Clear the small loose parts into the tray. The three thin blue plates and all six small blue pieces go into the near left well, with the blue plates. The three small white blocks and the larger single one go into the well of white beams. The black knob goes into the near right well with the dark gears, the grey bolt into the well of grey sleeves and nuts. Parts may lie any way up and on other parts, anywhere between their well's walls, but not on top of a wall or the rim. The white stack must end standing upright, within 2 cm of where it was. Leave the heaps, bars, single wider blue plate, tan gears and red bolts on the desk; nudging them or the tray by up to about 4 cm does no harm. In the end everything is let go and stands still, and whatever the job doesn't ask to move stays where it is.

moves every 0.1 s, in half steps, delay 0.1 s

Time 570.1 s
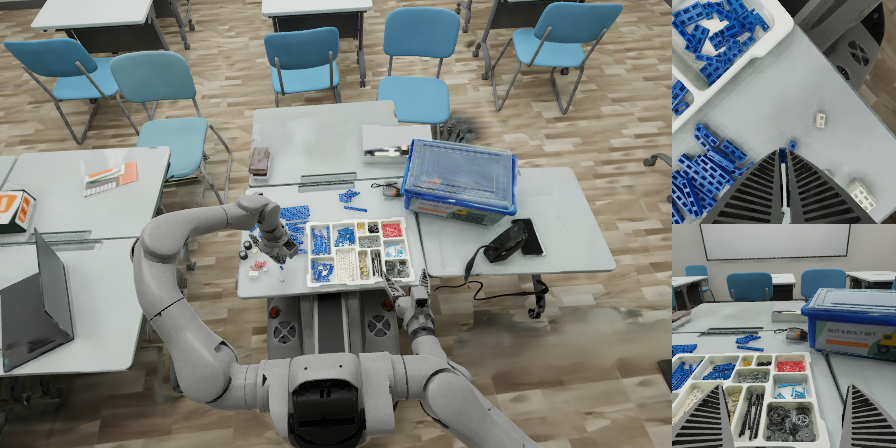C558 R549778380493537593600502506119e596726228 L446806403499600500436500423005e408665350

L547500491498504501500
L563500492498504501500
L575500490500506500500
L549502491e521510512
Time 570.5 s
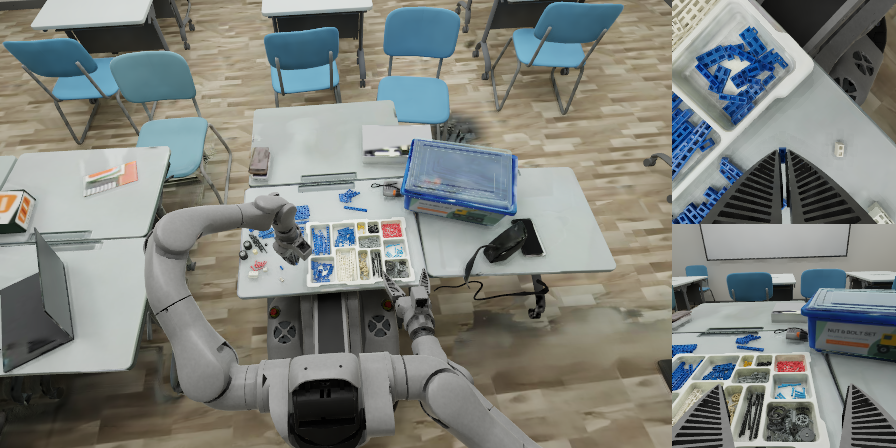C558 R549778380493537593600502506119e596726228 L458805402499600500434499425005e415665352

L551502491498506501500e523510511
L557504490498506501500
L563502492500506500500
L547502492
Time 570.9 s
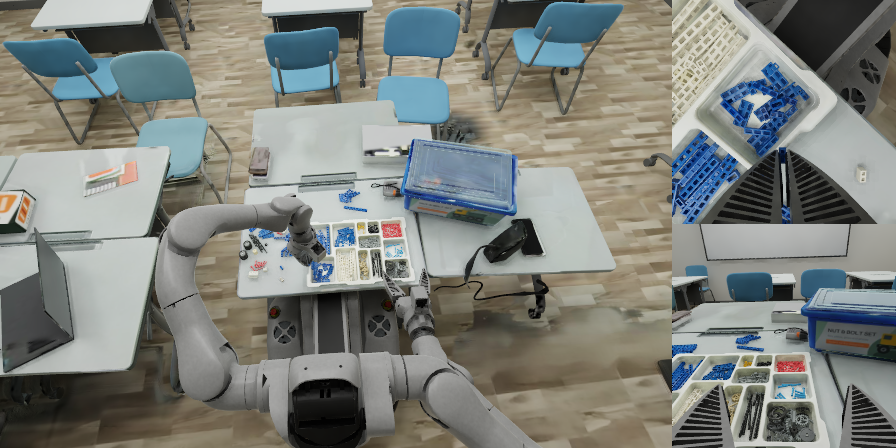C558 R549778380493537593600502506119e596726228 L469805400499600500430499428005e421666354

L538506495498504501500
L533510495
L531510491
L525508492499502498500
